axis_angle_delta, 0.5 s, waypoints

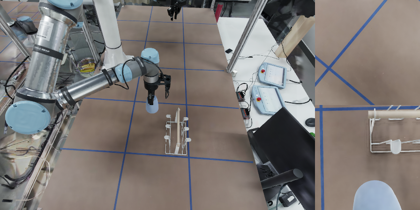R 353 -565 256, 0 -1 -100, -2 -100 1, 59. L 474 314 287, 0 0 -100, -77 -63 0, 37. Camera 415 -1135 1006, -3 58 -81, 100 6 1

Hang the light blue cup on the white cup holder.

right position: 4.6 -5.0 2.4; rotation: 0.55 0.12 0.83 0.5; gripper: 2.0
left position: 0.0 -0.1 0.0; rotation: 0.64 0.27 0.71 0.4; gripper: 3.8
